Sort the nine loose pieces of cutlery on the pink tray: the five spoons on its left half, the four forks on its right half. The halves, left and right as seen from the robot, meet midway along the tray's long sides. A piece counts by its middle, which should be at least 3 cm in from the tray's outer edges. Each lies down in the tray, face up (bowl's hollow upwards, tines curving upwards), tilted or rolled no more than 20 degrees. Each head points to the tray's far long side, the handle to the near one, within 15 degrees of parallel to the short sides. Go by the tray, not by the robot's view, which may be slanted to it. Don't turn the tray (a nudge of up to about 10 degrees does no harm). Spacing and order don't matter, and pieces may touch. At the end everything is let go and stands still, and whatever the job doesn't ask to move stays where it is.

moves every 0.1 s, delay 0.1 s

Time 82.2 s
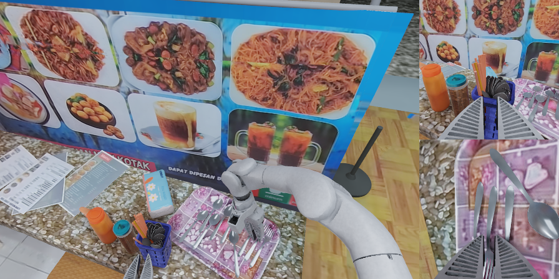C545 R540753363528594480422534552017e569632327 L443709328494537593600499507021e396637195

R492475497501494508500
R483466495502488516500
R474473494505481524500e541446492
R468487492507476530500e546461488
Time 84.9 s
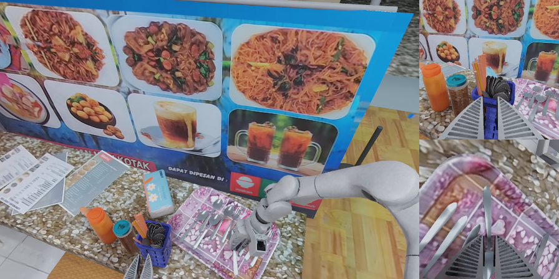C545 R516753354466594498406466497017e599618321 L443709328494537593600499507021e396637195

R501503500
R501503500
R501502500500500500483
R501501500500500500483
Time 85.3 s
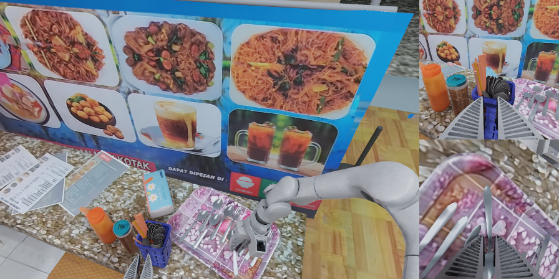C545 R516754354466594498406466497013e599619321 L443709328494537593600499507021e396637195

R502501500500500500491
R502501500500500500491
R501501500500500500491
R502496500
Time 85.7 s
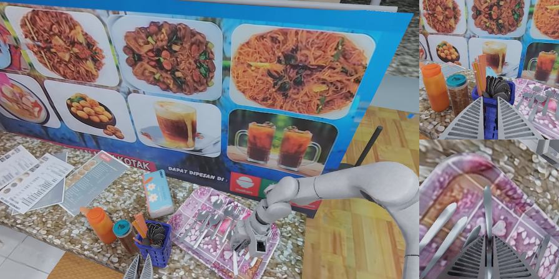C545 R516754354466594498406466496010e599619321 L443709328494537593600499507021e396637195

R502491500
R501477500
R500465500
R499475501
R499489501e505499497
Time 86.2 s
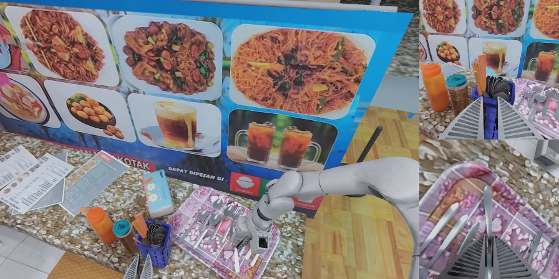C545 R517746354466594498406466497010e601614320 L443709328494537593600499507021e396637195

R499497499e504503498
R500500497
R499500497
R500499498
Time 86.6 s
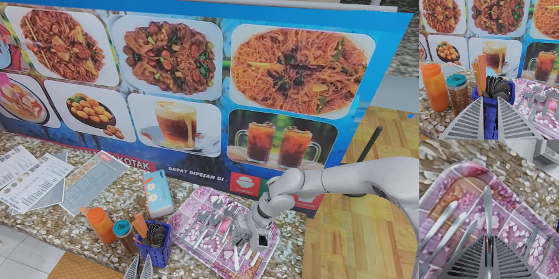C545 R516745354466594499406466497010e602614319 L443709328494537593600499507021e396637195

R500499498
hold
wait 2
R488499510500504500491
R477499520500509499491
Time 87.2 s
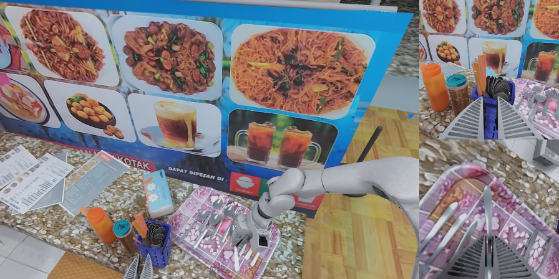C545 R515744355466594498406466499010e600614320 L443709328494537593600499507021e396637195

R473500524501511499491
R474502523501511499491
R473501524500511499491
R474501523500511499491
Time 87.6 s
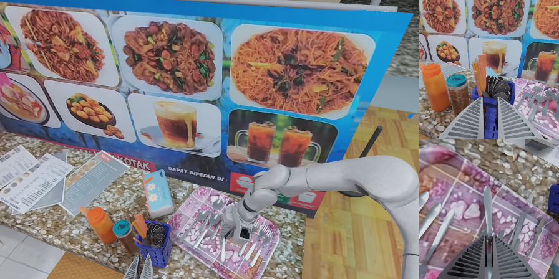C545 R505743363467594503406467511010e594617323 L443709328494537593600499507021e396637195

R474502523500511499491e481518507
R474503524500511500491e480521507
R476505522500511500491
R475505522500511500491
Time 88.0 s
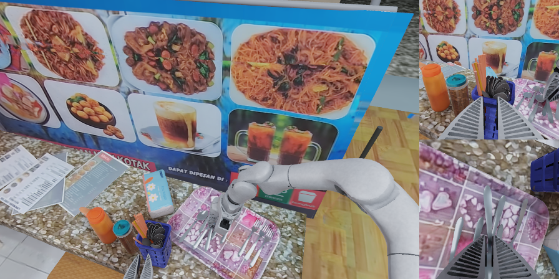C545 R493743373468594509410467527010e584623326 L443709328494537593600499507021e396637195

R472504523500512500491
R474505522500511500491
R473505521501511500491
R474505521501511500491
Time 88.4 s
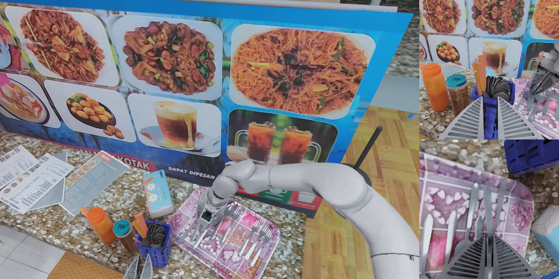C545 R483744381470594514414467540010e574629327 L443709328494537593600499507021e396637195

R476505519500510500491e473525498
R484505512500507500491e482520498
R491512507500505500491
R492513508500504500491
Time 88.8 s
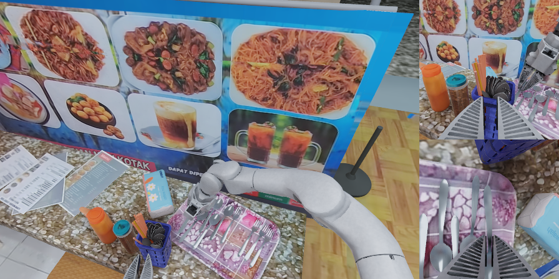C545 R474746388471594518420466550010e564637326 L443709328494537593600499507021e396637195

R492511506500503500491
R495511501
R497510499
R499509499
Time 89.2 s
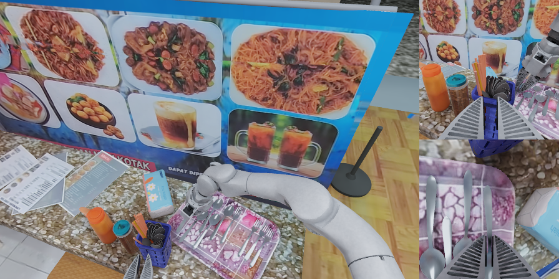C545 R472749390472594519421466552010e561641325 L443709328494537593600499507021e396637195

R499508499
R500505500
R500505500
R500506500
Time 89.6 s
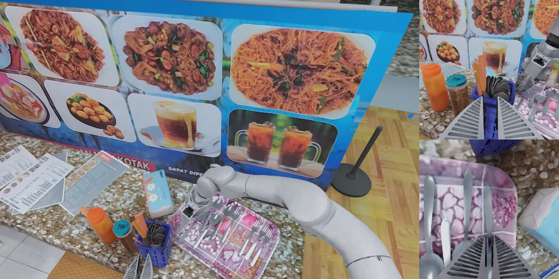C545 R472751390472594519422466552010e560643324 L443709328494537593600499507021e396637195

R500507499
R500506500
R500504500
R500503500500500500514
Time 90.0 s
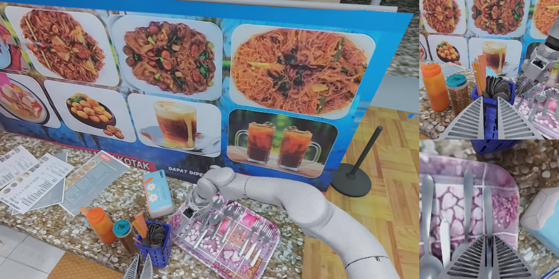C545 R472753390472594519422466552010e560644324 L443709328494537593600499507021e396637195

R500502500500500500513
R500501500500500500511
hold
hold
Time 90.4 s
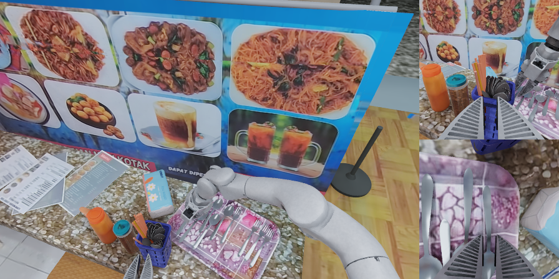C545 R472753390471594519422466552020e559644324 L443709328494537593600499507021e396637195

hold
R501494500
R501487500
R503469501
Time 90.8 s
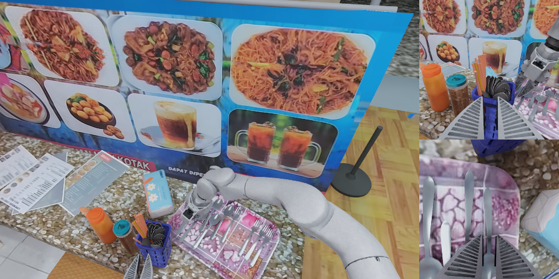C545 R472752389472594518421466551021e561641325 L443709328494537593600499507021e396637195

R505455501
R518456497501501499512
R530464491500502497512
R535473489500502497517e534474500
